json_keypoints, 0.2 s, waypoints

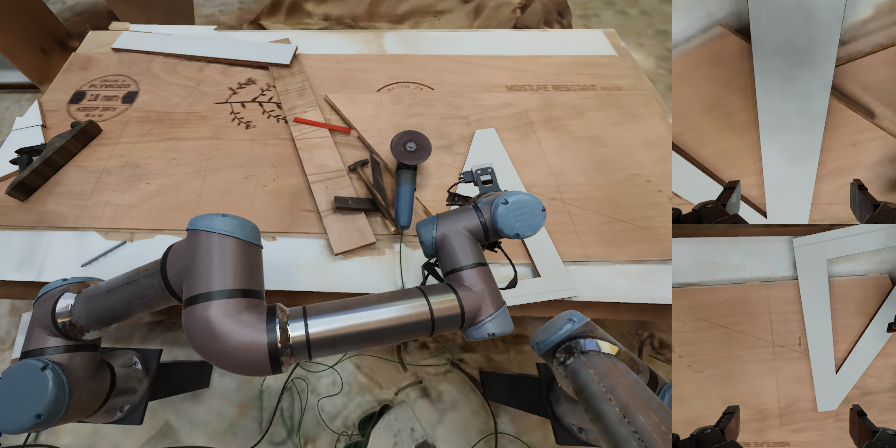R 367 -612 406, 46 -1 -89, 3 100 0, 87. L 449 -337 108, 53 -22 -82, 39 92 0, 88. Camera 82 1 754, 43 4 -90, 3 -100 -3
{"right": {"points": [311.9, -610.5, 512.6, 365.9, -665.7, 406.3, 369.0, -558.6, 406.3]}, "left": {"points": [386.3, -310.1, 207.0, 470.3, -287.0, 108.4, 428.3, -386.1, 108.2]}}

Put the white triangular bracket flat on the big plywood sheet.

{"done": true}
